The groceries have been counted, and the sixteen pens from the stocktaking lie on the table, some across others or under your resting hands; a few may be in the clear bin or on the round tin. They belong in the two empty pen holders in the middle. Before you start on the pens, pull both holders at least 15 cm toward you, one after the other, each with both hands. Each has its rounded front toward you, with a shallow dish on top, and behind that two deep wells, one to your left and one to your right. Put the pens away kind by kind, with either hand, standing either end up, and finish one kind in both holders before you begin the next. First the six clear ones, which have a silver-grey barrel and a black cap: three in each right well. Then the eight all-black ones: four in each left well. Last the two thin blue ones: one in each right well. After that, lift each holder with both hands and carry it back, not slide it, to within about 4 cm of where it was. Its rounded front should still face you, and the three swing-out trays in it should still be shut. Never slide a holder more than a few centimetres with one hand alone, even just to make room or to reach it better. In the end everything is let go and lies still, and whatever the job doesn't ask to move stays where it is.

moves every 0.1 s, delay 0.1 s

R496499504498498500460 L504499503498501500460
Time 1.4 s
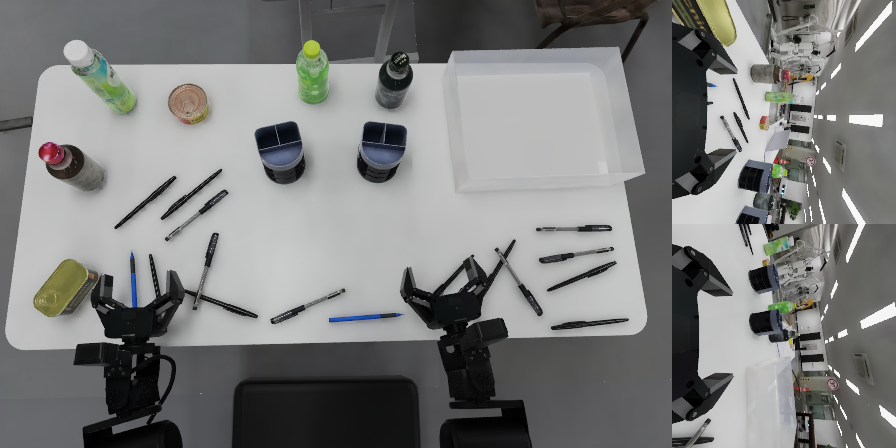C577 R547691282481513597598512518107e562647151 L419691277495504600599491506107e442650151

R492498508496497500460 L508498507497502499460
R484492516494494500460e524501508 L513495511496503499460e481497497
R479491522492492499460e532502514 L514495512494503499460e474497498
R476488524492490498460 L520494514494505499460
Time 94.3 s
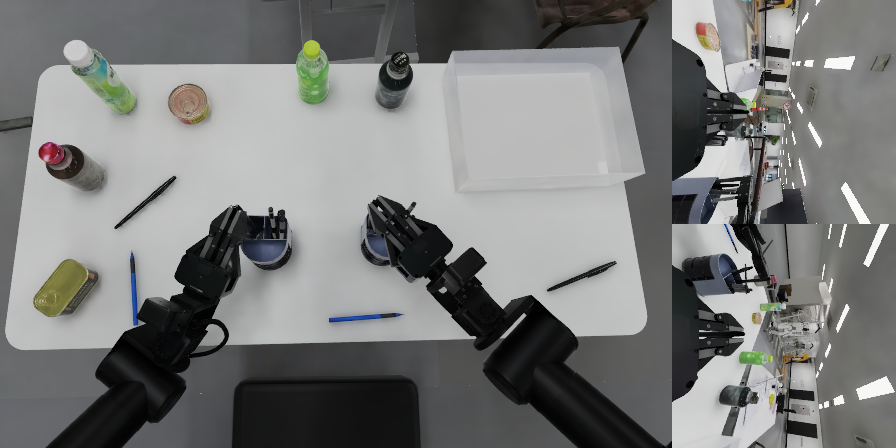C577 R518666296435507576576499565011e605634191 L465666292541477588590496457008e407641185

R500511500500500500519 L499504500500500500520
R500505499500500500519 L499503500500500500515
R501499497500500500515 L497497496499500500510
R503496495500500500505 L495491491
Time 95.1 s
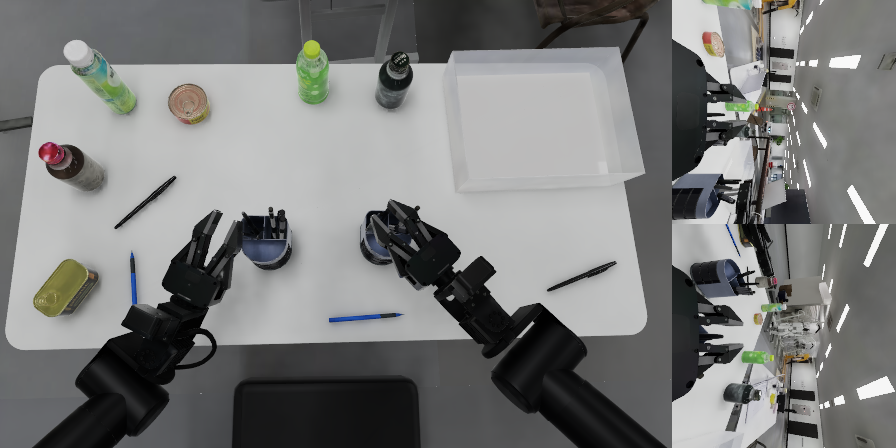C577 R522665292434508575575499566029e609631189 L461663289543483589590497456028e398636182

R534496491497491485500 L486503505489504509500
R534497492496490484500 L487501506490504509500
R534500493496490483500 L487503506490503509500
R535502494497490483500 L487503505490504509500
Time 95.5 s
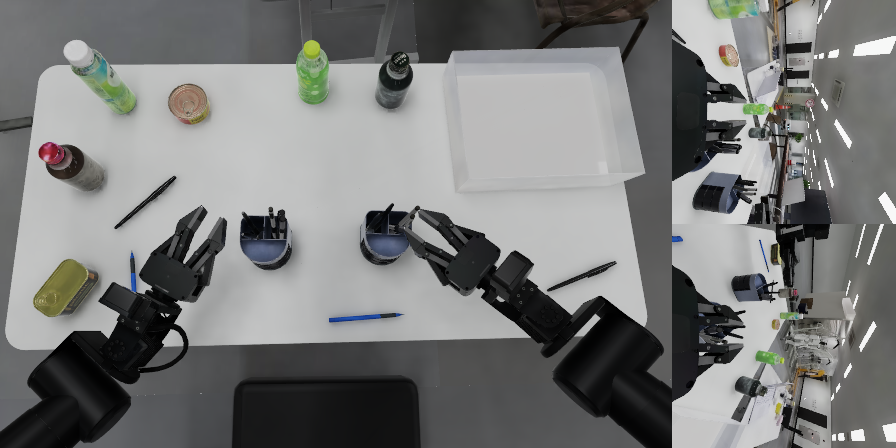C577 R534665288428527564564488576029e622616189 L456665290547504588588500453028e388625182

R534506493496490483500 L487504506490504509500
R534509494496490483500 L487504506490503509500
R533509494497490484500 L488504506490503509500
R534510494496491484500 L488504507490504509500
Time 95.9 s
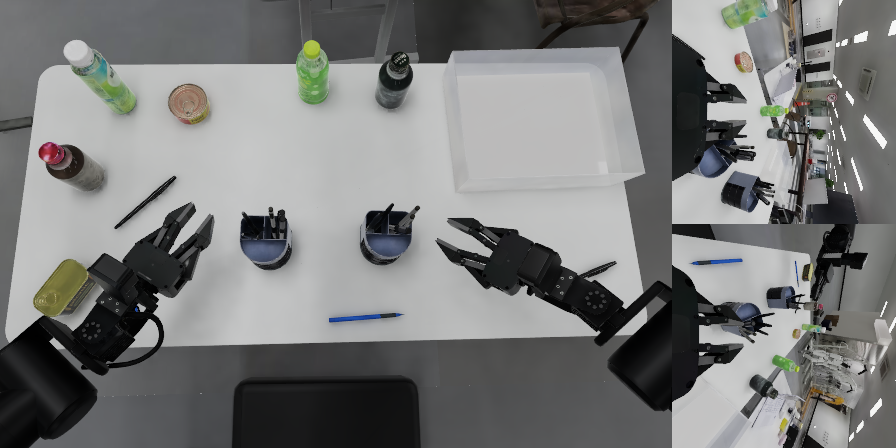C577 R547669285428548551547479586029e628604190 L450669292549524584586503449028e382616184

R535511493495490483500 L487504508490504509500
R535510494496490483500 L487503508490503509500
R535510495497491484500 L487503508490503508500
R534511494496491484500 L488502508490503508500
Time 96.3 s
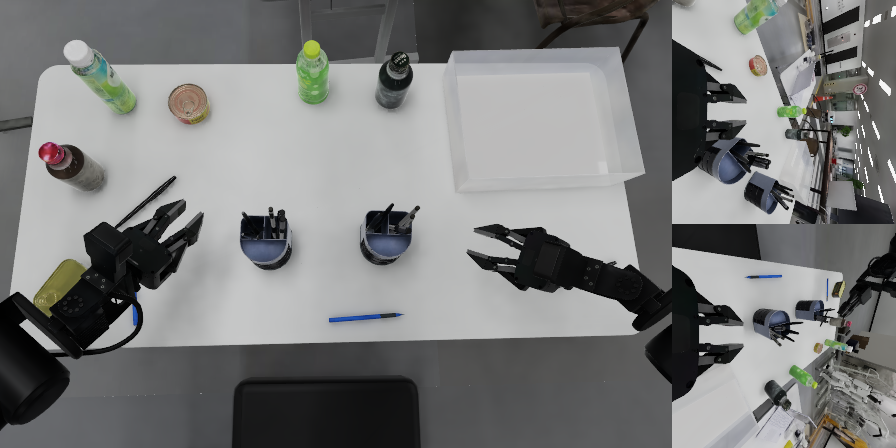C577 R561674282435567537528475593029e630598191 L445673294549544575583504444028e379610187

R534511494495490484500 L487503508490503509500
R534510494496490484500 L488502508491503509500
R535510495496491484500 L487502509491503508500
R534510493496491484500 L488503509490503508500
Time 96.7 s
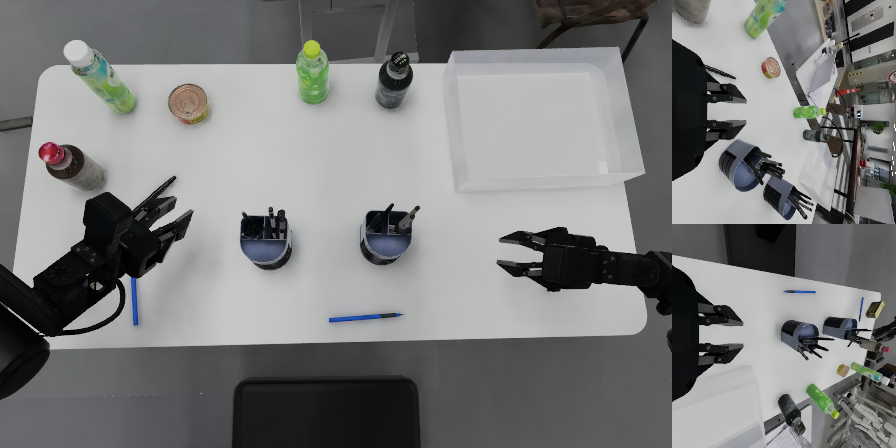C577 R574679279449582524507477597029e630596192 L440677296545561565579505439028e378607191

R534510494496491484500 L488504509490503508500
R533510493495490484500 L488504509490503508500
R533510494496490485500 L486505510490503508500
R533511493496491485500 L486505510490503508500
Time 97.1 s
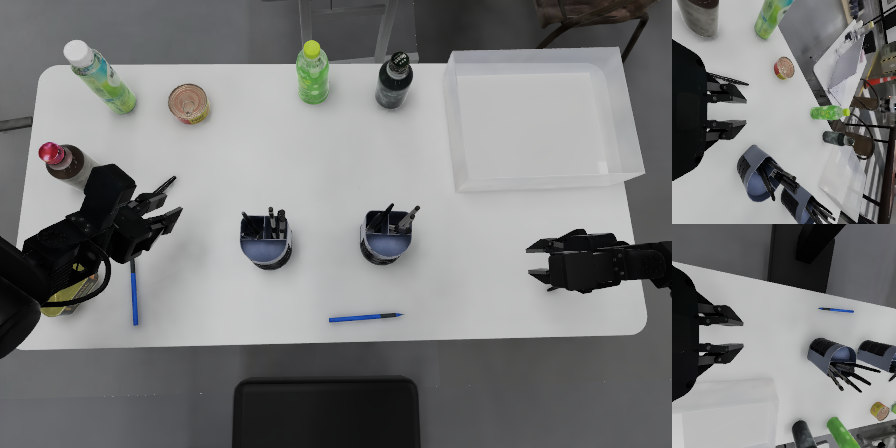C577 R589684276468594512488483598029e630595193 L434680298540576551576504435028e381606198

R521507495497495491500 L492502508495502505500
R519506496498496493500 L487505510495502505500
R528510494497494491500 L477514510491502507500
R532511492497494490500e498506500 L474514514491502507500
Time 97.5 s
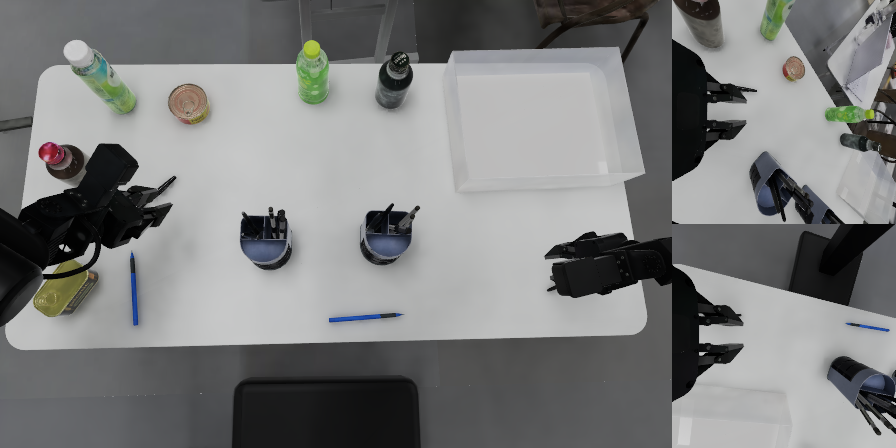C577 R599687274482598506476489596029e630596194 L428684301534585540573503432028e384607205

R519507495498497494500 L486507510495501504500
R514507495498498496500 L488506508496501504500e509504511
R516507495498496495500 L487508507495502504500
R517506495498497495500 L488508507495501503500
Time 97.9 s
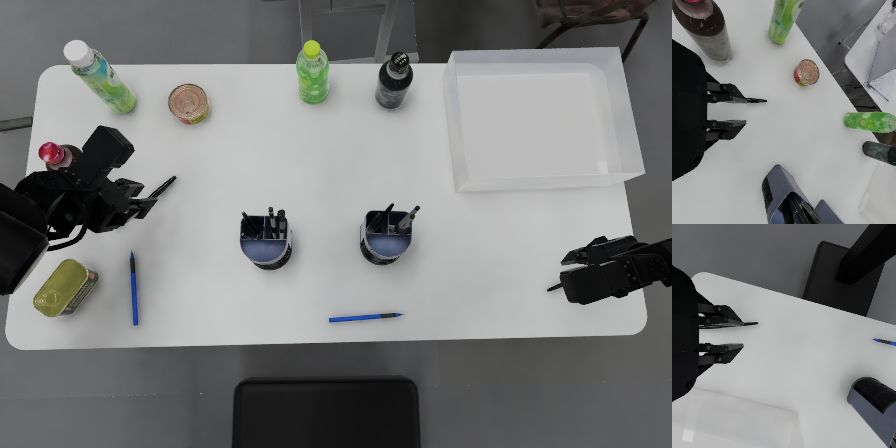C577 R608691272491600503469494595029e629597194 L420688304528591532571502430028e388607211

R513504497499498497500 L490506506497500502500
R511504497499498497500 L492504505497500502500
R509503497499499497500 L493504503497501502500
R507502498499499498500 L495503503
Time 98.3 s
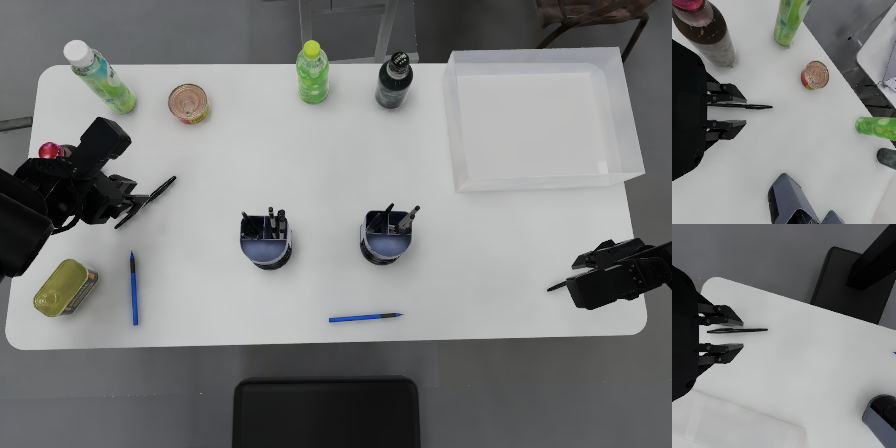C577 R613692271496600502466497594029e629598194 L416691306526593527571501429028e391608215

R508502498499498498500 L494503503498500501500
R508503498 L494503503498500502500
R507503498499499498500 L495502503498501502500
R505502498 L497502501
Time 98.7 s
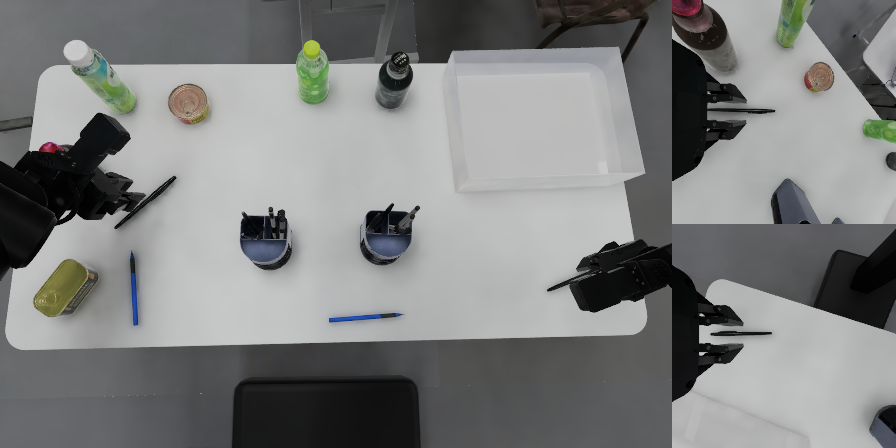C577 R616693270499600501464499593029e629598195 L413693307523594524570501429028e393608218

hold
hold
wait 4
R496505498 L505504504
R491511497 L509508508
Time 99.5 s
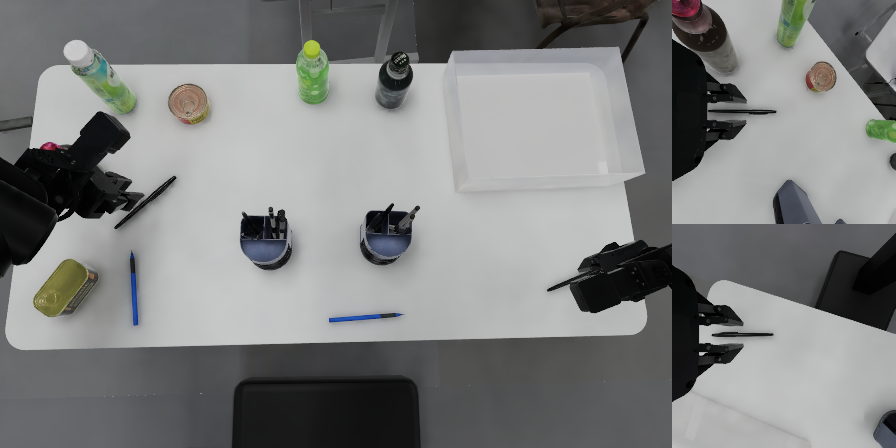C577 R617694270500600501464499593029e629598195 L413693307523595523570500428028e394608219

R482520494 L516515513
R477526492 L520520517
R479526492 L522522517
R484524494 L521521517
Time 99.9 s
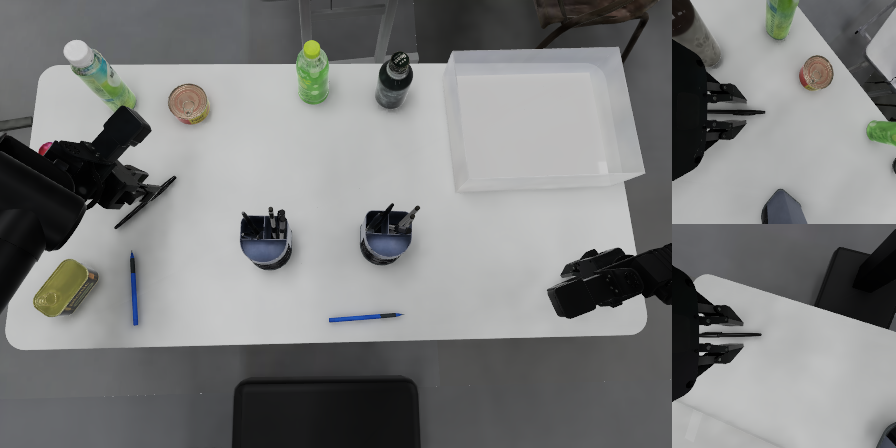C577 R612700268501600501464500593029e628601195 L418699312523595523570501428028e401611224

R492519497 L513519511
R497516499 L507517505
R500509500500500500481 L501514501500500500482
R499505500500500500481 L500511499500500500482
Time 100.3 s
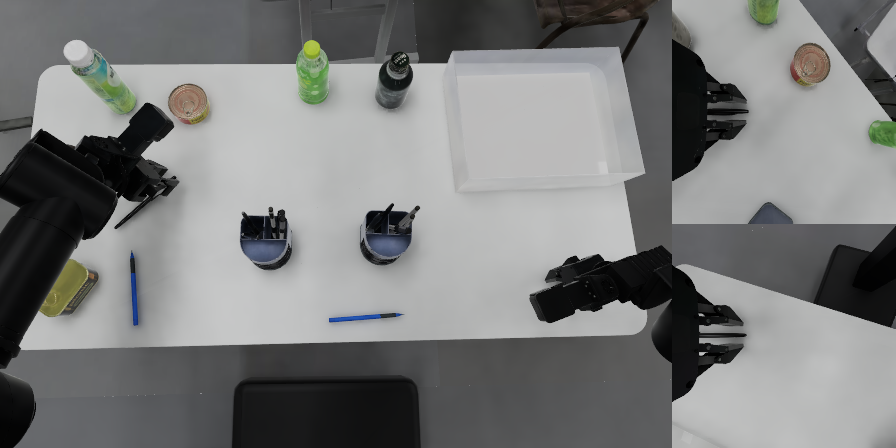C577 R609709267500600500464500593026e626606196 L423706318523594523569501428026e413614230

R499502501500500500483 L500507498499500500483
R498501501500500500493 L499503498499500500492
R499499501500500500491 L500502499500500500489
R499497501500500500492 L500502499500500500489
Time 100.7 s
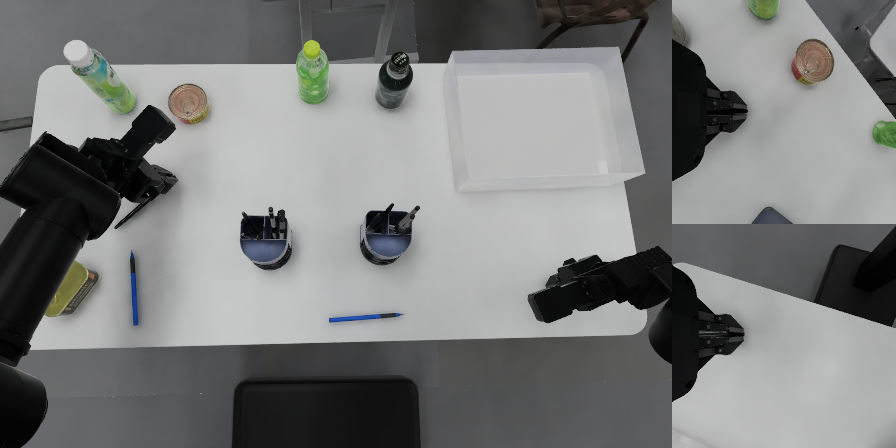C577 R609710267500600500464500593008e625606196 L423708318524594523569500428011e415615231

R498489501501500501492 L500498498500500500490
R498480501 L499494498
R491475502501503505493 L501484498501500499490
R480474503502506510492 L503476497503499498490
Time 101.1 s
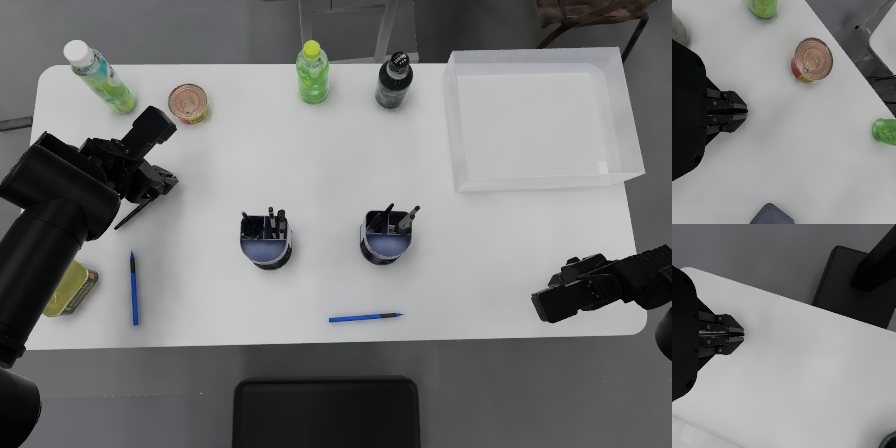C577 R607704267498600500465499594008e627604195 L424707317524594523569500428011e412614229

R473475504503507514493 L510472491509498494490
R469476504503507517492 L515474483513497490490
R468476504503508517493 L517476476514497488490
R468475504503508517492 L518477475515497488490
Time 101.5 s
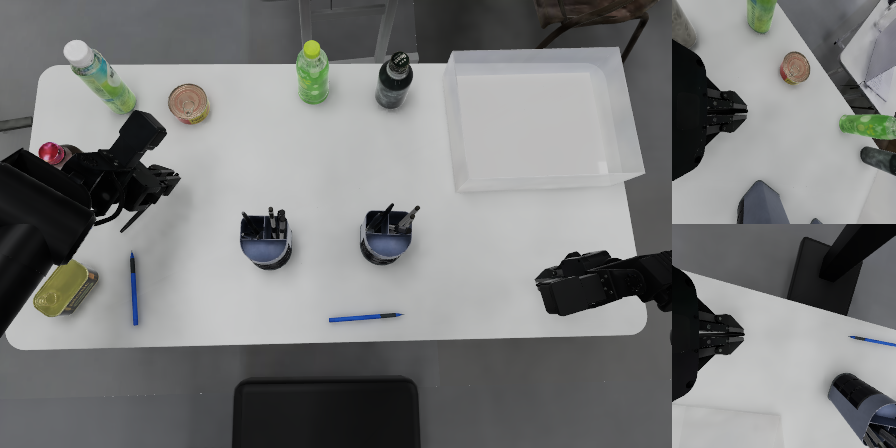C577 R596696268479598504475491596008e629599193 L429697315530589535571503430011e399614220

R468475504503508517493 L519477475515497488490
R468476504502508517492 L518479474514497489490
R467476503502508517493 L518478474514497489490e480504458
R467476503503508517492 L519478474514497488490e484503460
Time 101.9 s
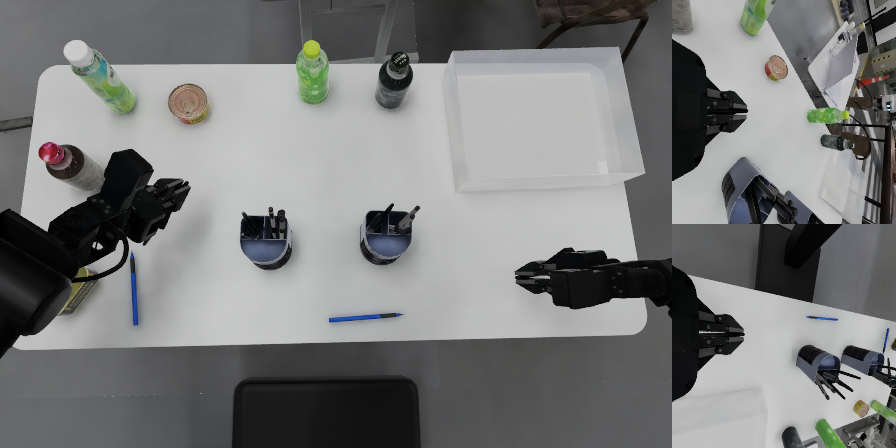C577 R581684270453587512493482598008e631595190 L438684306542569558576508435011e386615200

R468476503503508517492 L519479473514496488490
R468477503503508517493 L519481473513497489490
R467476503503508517493 L520480474514497488490
R467476502502507517493 L519479475514497488490
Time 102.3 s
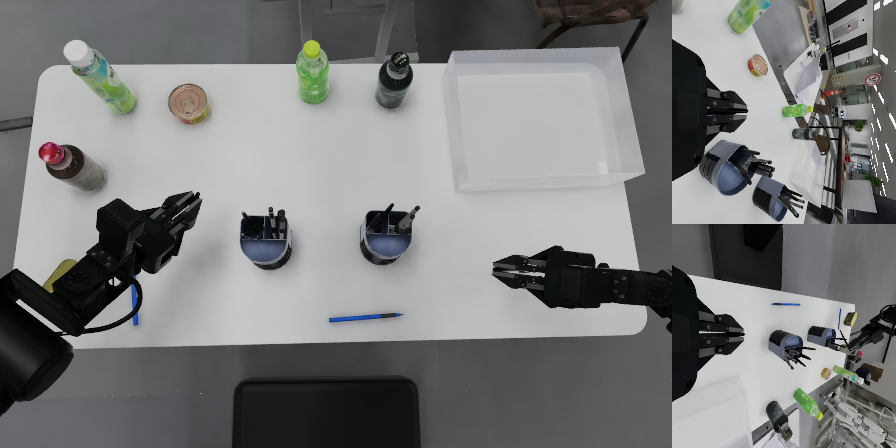C577 R567674272434572523511479597008e632593188 L447673298549546574580509441011e382615187

R467476502502507517493 L519480474513497489490
R466477503502508517492 L520479475514496489490
R465476502502508517493 L521478475514497488490
R465476502503508518493 L522479475514497487490
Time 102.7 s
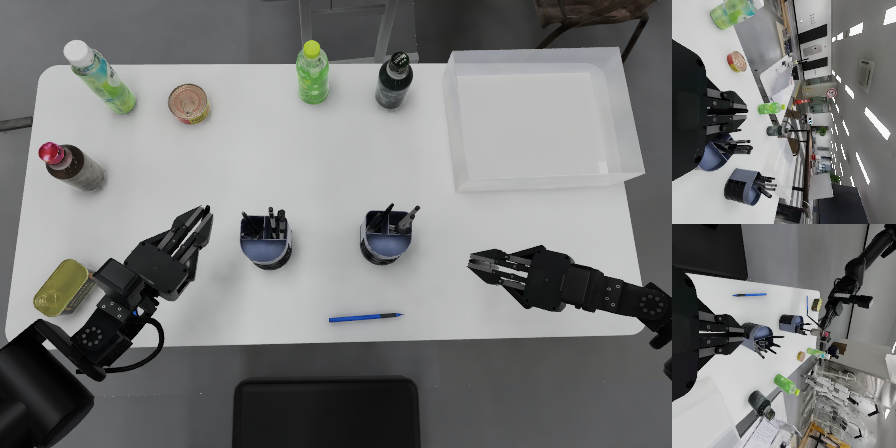C577 R555665273423555532525480595008e632593187 L454664290550523584584510447011e382617179

R465476502503508518493e495519493 L521479476514497488490
R465477502502508518492e494524492 L520479477514497488490
R465476502502508519493 L519478478514496488490
R465476502502508519493 L520478478514496487490
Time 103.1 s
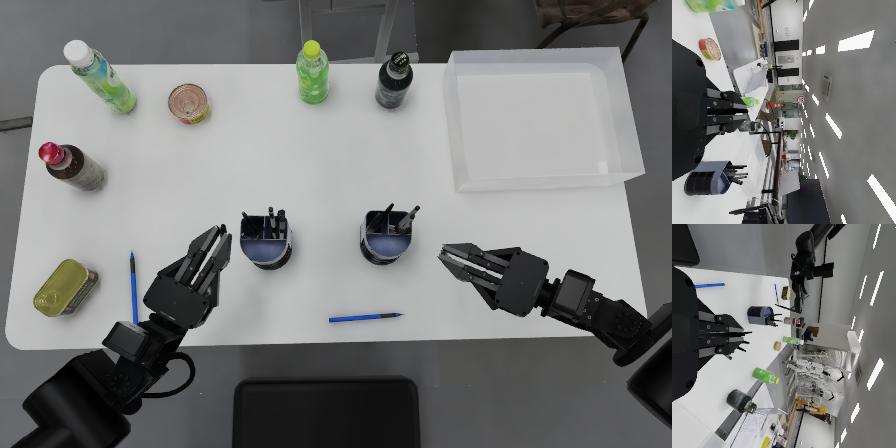C577 R539653275416530545543486589008e630600185 L464651280548491587588507453011e388626173

R470479502502506515493 L515485484509497491490e521522487
R477484500502504511493 L508494492504498495490e514513490
R483487501501504509492 L502495496503498497490
R486491500501503508492 L502495497503499497490
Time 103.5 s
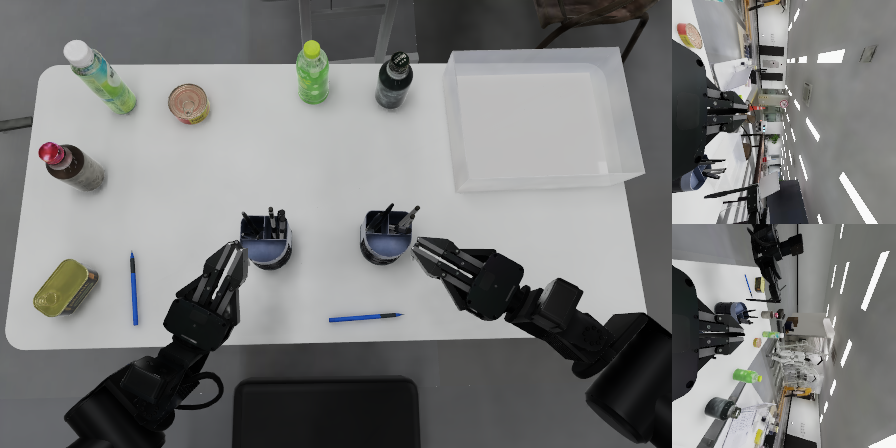C577 R529645276416512553553494585008e626609184 L470646274543475587590503456011e395634169

R489492500501502506492 L501496497502499498490
R492495500500502504493 L500499499
R493495500500502503493
R492495500500501504493
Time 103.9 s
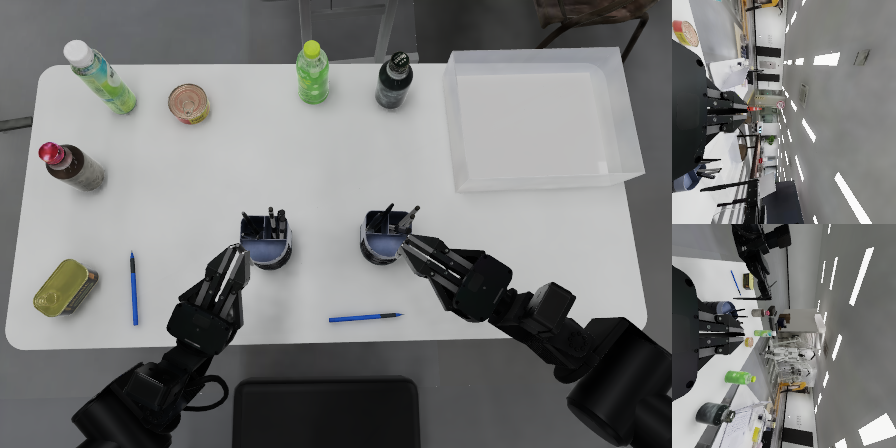C577 R525642276417505556556497583008e624613183 L470645273542472586590502457011e397635169

R493495500501501504493
R493495500501502504493
R495497500500502503493
R497499499
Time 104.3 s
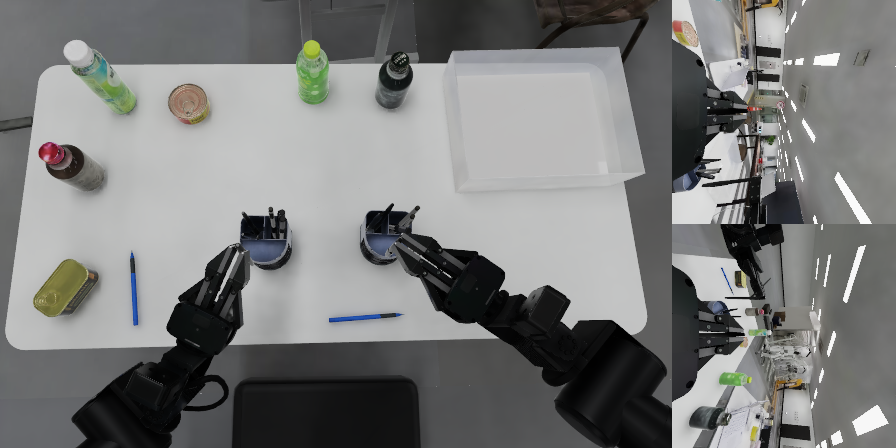C577 R522641276419501558558499581008e623616183 L470645273542472586590502457011e397635169

hold
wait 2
R500502506 L501500507
R500505513 L501501514
R502509524 L501502525
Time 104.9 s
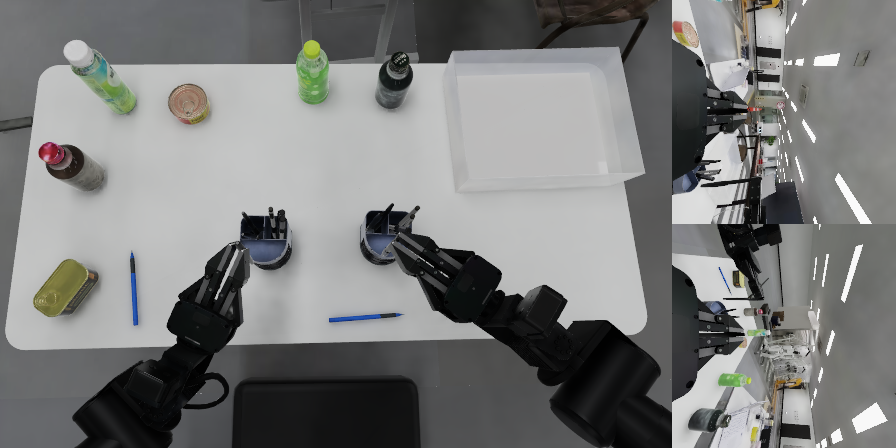C577 R522641277419500558558500581008e622617183 L470645274541472587590502457011e397635169

R502511531 L501502533
R502512532 L502501535
R502511529 L502501533
R502516518 L502508523
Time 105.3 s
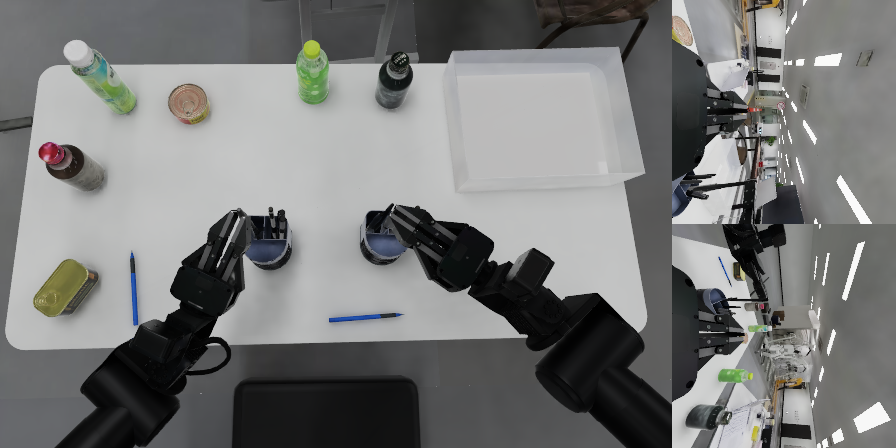C577 R522645287419500558558500581008e616624187 L470646285541472587590502457011e401639175

R501520509 L502513513
R500526502 L502522505
R501528501 L502527502
R502529500 L503529501
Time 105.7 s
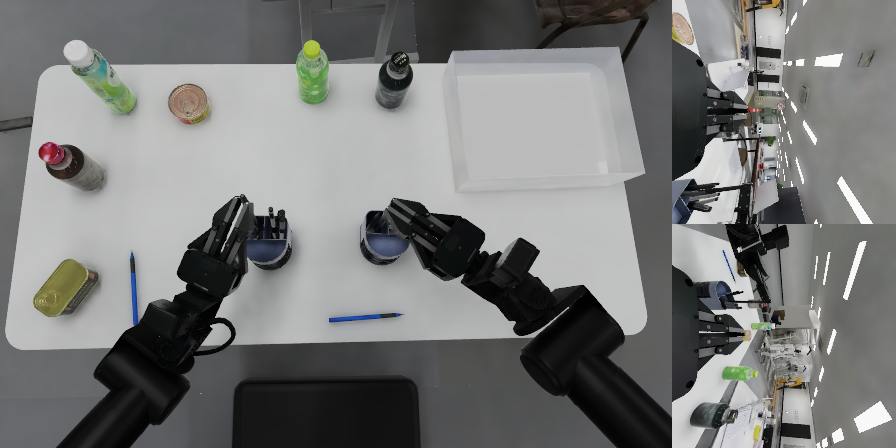C577 R522654291419500558558500581008e610630190 L470653292541472587591502458011e408642180

R503529498 L503528502
R503527498 L503525503
R503525498 L504524503e524510505
R502520499500500499508 L503515502500501500514e518507503
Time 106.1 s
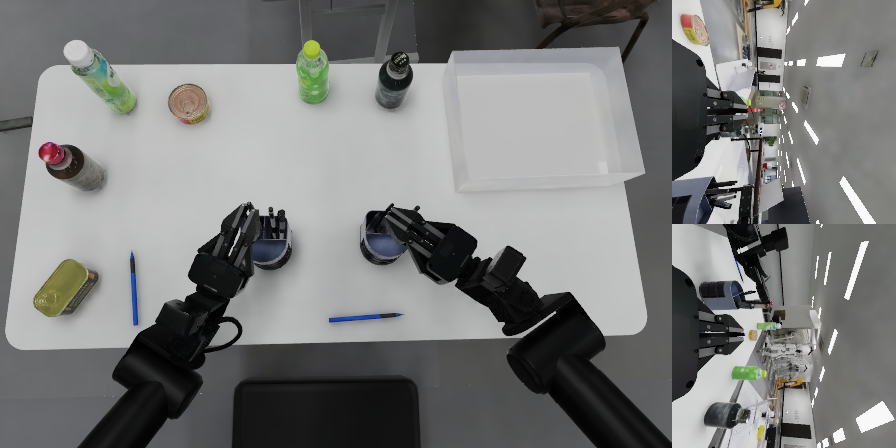C577 R523665291419499558558500581008e605634190 L471664292541472587590502457011e415646182

R501517500 L500508502500500500508
R500509500499500500522 L499503501500500500517
R500503501499500500521 L501500500500500500511
R503498499500500500515 L498492495500500500508
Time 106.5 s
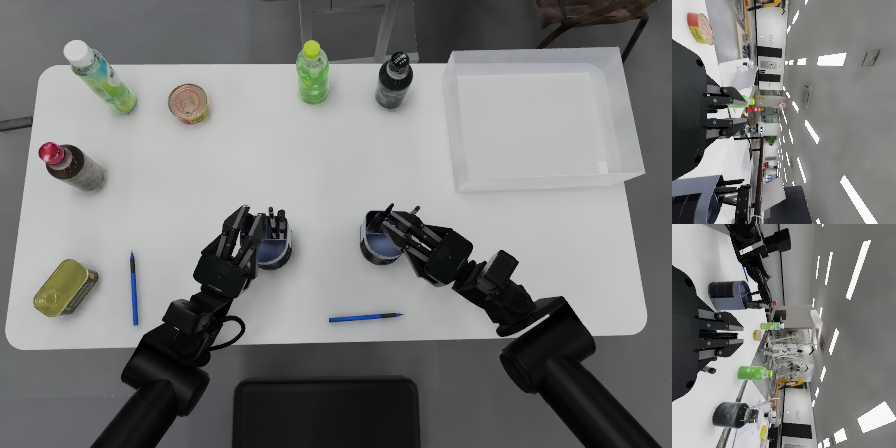C577 R523670291419500558558500581019e603636189 L471668292542472587590502457024e419647182

R505496497e503499494 L495486490
R510489493500499499500 L489487487497499501500
R514484489499499498500 L487490486493499502500
R510488489498497492500 L483496488487498502500
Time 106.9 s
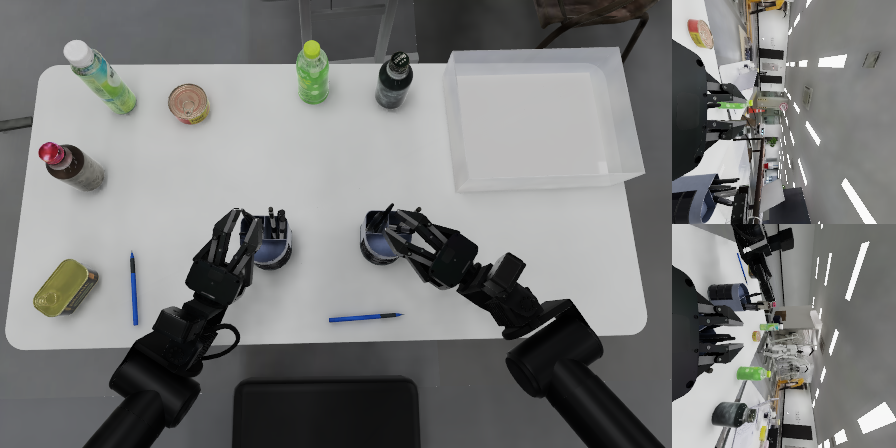C577 R525668289418500558558500582028e604635188 L469664290541474588591501458029e414646179

R502496489497495488500 L481502491483496503500
R499497489496494486500 L481503491482496504500
R497499489496494485500 L482503491482496503500
R497499490496493484500 L482504492482496503500
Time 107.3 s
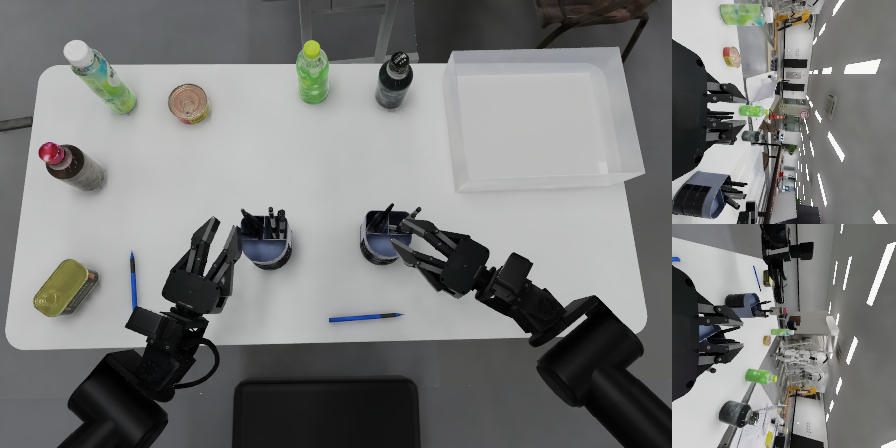C577 R527666284416518552552495585028e615625187 L460665286534499594594494466029e397635171

R496500491496493484500 L483505492482497504500
R497500492497493484500 L483507493482497504500
R497502492496493484500 L483507494483496503500
R498504493496493485500 L484508494483496503500
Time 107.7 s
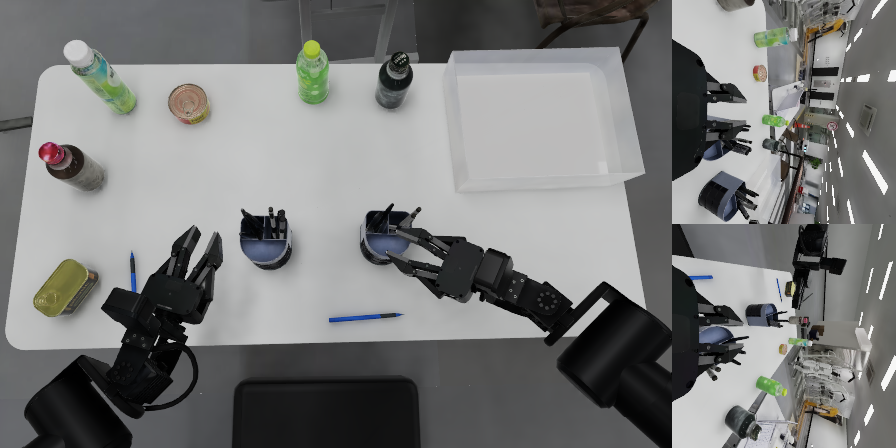C577 R525667280418537544543490590028e621617190 L454668284529523593596489473029e387625170

R497503494497493485500 L484508494482496504500
R497504493496493484500 L483506495482496504500
R497503493496493485500 L483504497483496504500
R497503495497493485500 L483505497483496504500e494489508
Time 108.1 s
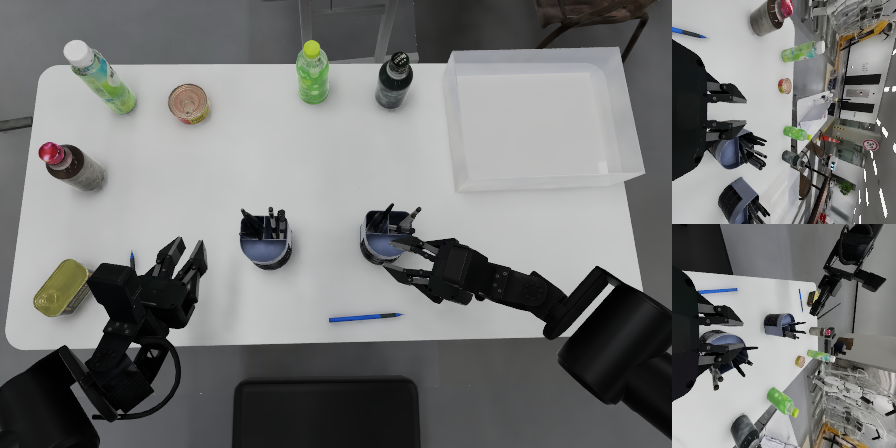C577 R525671276427561531530488595028e621614196 L446674280520553583598487485029e381616173

R496504494496493485500 L483505497484496503500e497493509
R494502494496493485500 L482504498484496503500
R495502495497493485500 L481506498483496504500
R494503494497493485500 L481505500483495504500
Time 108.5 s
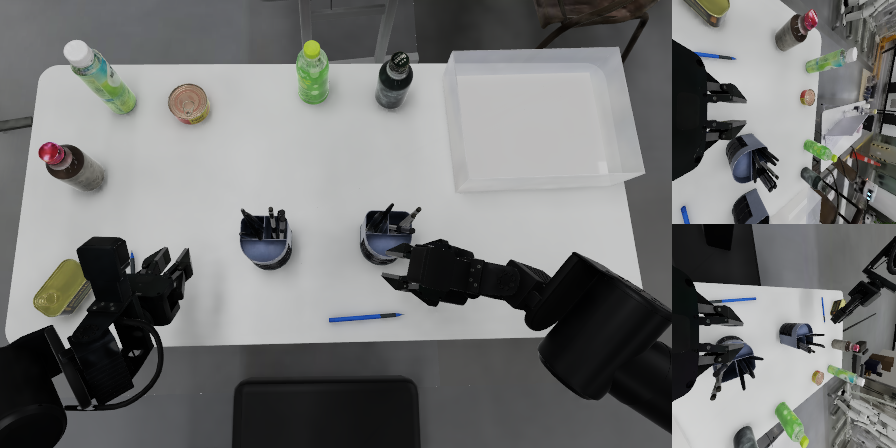C577 R524674273439576522520488597028e619613203 L440678277514571569599487494029e379613177

R495505494496493485500 L482505500483495503500
R493506491496493486500 L481506499484495503500
R493508490496493485500 L479508498484495503500
R491515482496493486500 L475511496485496502500
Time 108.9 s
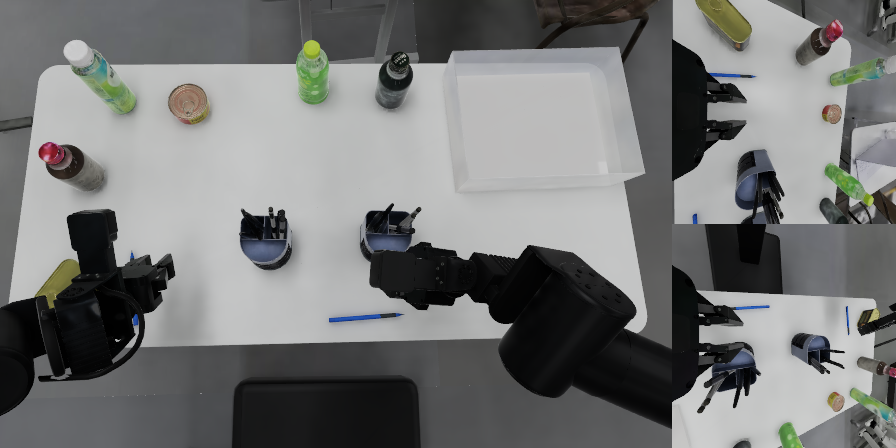C577 R523678269458590511507491599028e611614215 L430682274504589545600492505029e380613184

R489519479497494488500 L471513496487497502500
R490521476496495489500 L471514495488497503500
R493512486498497494500 L483507498494498502500
R494509489499497495500 L488506498496498501500
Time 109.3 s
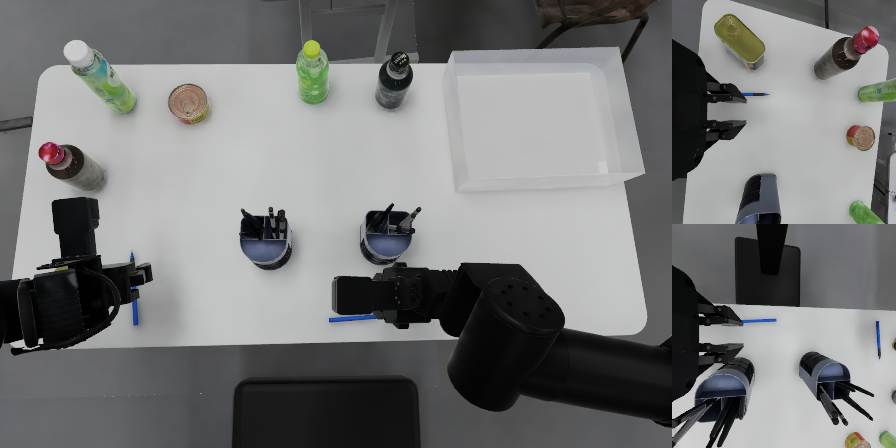C577 R520685260473596504498496600028e603615223 L420688271500596528599497511029e381613189

R497511490499498494500 L486508495494499500500
R494511488498498495500 L485508496494499501500
R497509492498498495500 L489505498496499501500
R497507494499498496500 L492504498496499500500
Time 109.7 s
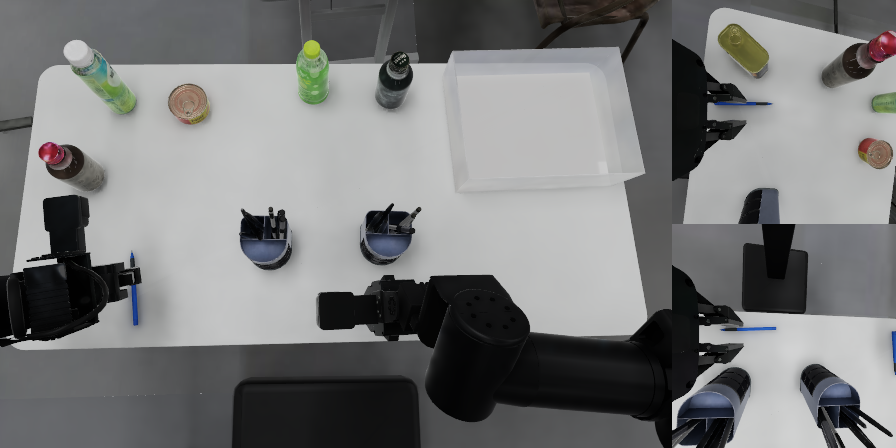C577 R518689256479598501495498600028e599617226 L415691269499598522599498513029e381613190

R498505496500499497500 L493504498497499500500
R499505495500499498500 L494503499498499500500
R499505496499499498500 L495503498497500500500
R499505496499500497500 L495503498
